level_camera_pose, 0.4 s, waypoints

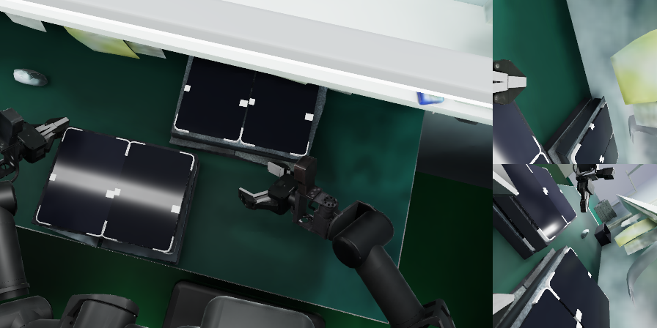R 7 1138 267, -80 33 51, 61 45 66, 107. L -449 1146 399, 56 53 64, 75 0 -66, 0. Camera 1300, 0 97 25, 100 0 0
R502785317420533551561545566107 L388787350556553564575500434000

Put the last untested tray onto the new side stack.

R531785336421534551561544566107 L421794368555560558572500431000
